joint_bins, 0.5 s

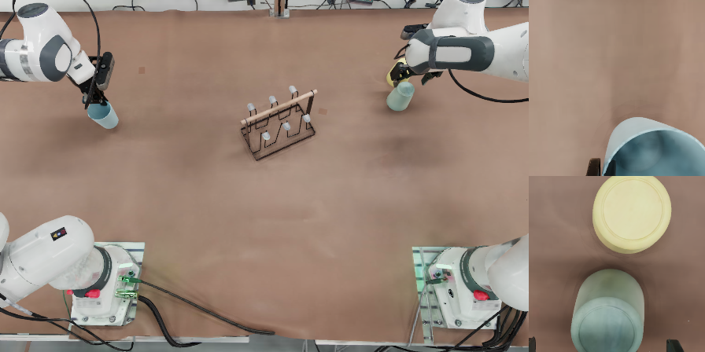R joints 26 20 -16 -118 8 139 0, 580 -418 110, -1 0 -100, 9 -100 0, 85. L joints 34 18 -28 -124 12 135 87, 532 588 102, -9 0 -100, -100 0 9, 3. Camera -45 25 1040, 32 3 -95, 0 -100 -3

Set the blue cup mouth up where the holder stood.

123 142 133 129 133 141 125 255 131 137 128 126 129 139 130 1
